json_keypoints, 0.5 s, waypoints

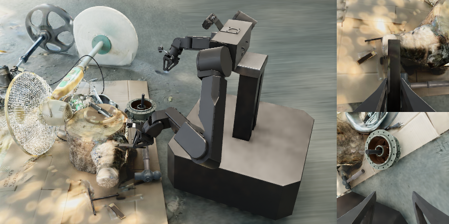R 568 -344 304, 27 48 -84, 1 -87 -49, 54. L 389 391 329, 57 22 -79, 47 -88 9, 19. Base. Camera -264 1515 1386, 33 -75 -56, -91 -40 0
{"right": {"points": [536.0, -400.9, 404.3, 567.8, -311.2, 322.2, 568.2, -376.0, 285.4]}, "left": {"points": [320.5, 363.8, 423.1, 398.6, 373.3, 330.4, 380.2, 407.9, 326.7]}, "base": [0.0, 0.0, 0.000]}

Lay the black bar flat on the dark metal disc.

{"right": {"points": [536.3, -400.9, 404.3, 568.0, -310.9, 322.4, 568.5, -376.5, 285.2]}, "left": {"points": [320.7, 363.8, 423.2, 394.2, 381.8, 329.5, 384.8, 399.4, 327.7]}, "base": [-13.2, 20.8, -0.035]}
